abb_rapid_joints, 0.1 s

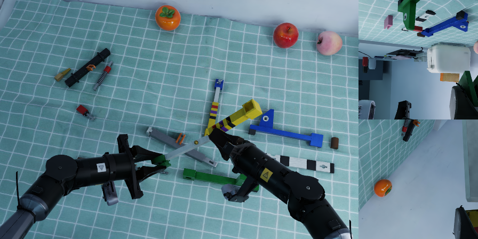R joints 28 76 -48 -85 -23 -43, 306 -31 273, 58 76 -30, -21 49 84, 19. L joints -10 70 -34 100 -46 105, 254 92 197, 38 -80 -47, 90 43 -2, 24. Camera -5 3 1022, 41 6 -91, 15 -99 0
T_ROB_R: MoveAbsJ [28.5,75.5,-48.4,-84.8,-23.1,-43.4], vmax, fine, tool0;
T_ROB_R: g_MoveTo 19.3;
T_ROB_L: MoveAbsJ [-9.6,70.1,-34.4,99.9,-45.8,104.8], vmax, fine, tool0;
T_ROB_L: g_MoveTo 23.8;

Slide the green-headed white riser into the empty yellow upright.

T_ROB_R: MoveAbsJ [27.6,75.7,-47.1,-78.6,-25.0,-49.8], vmax, fine, tool0;
T_ROB_R: g_MoveTo 0.0;
T_ROB_L: g_MoveTo 0.0;
